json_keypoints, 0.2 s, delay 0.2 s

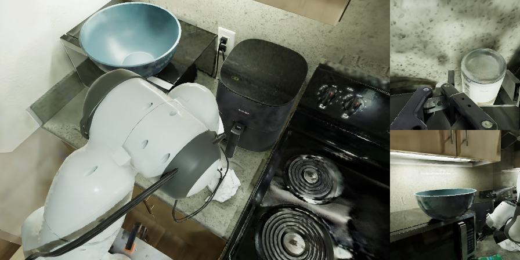R 563 15 35, 51 23 -83, -5 97 23, 63. Camera 62 -237 900, 48 25 -84, 46 -89 0
{"arm": {"points": [501.7, -11.7, 133.8, 565.5, -24.7, 24.8, 561.5, 55.7, 44.3]}}

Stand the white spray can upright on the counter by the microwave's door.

{"arm": {"points": [492.8, -3.0, 148.6, 561.2, -30.1, 45.2, 552.0, 52.2, 50.8]}}
